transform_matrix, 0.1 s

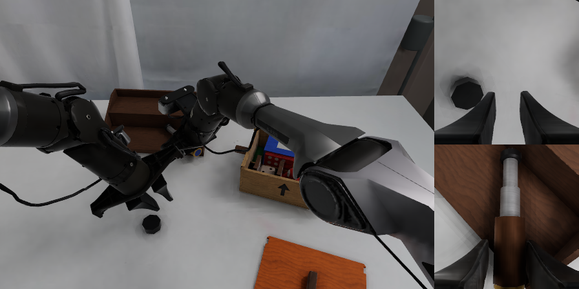R 515 65 27, 36 34 -87, 66 -75 -1, 31. L 339 99 62, 20 -35 -91, 43 -81 41, 22. Camera 16 -10 485, 74 1 -67, 1 -100 -1
right matrix: 0.653 0.664 0.365 0.515 0.573 -0.748 0.335 0.065 0.495 -0.009 -0.869 0.027; gripper: 0.031
left matrix: 0.881 0.429 0.197 0.339 0.472 -0.807 -0.354 0.099 0.006 0.405 -0.914 0.062; gripper: 0.022

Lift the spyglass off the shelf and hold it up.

right matrix: 0.646 0.666 0.374 0.517 0.573 -0.746 0.339 0.064 0.505 -0.005 -0.863 0.032; gripper: 0.030
left matrix: 0.882 0.428 0.196 0.339 0.471 -0.808 -0.354 0.099 0.007 0.404 -0.915 0.062; gripper: 0.023
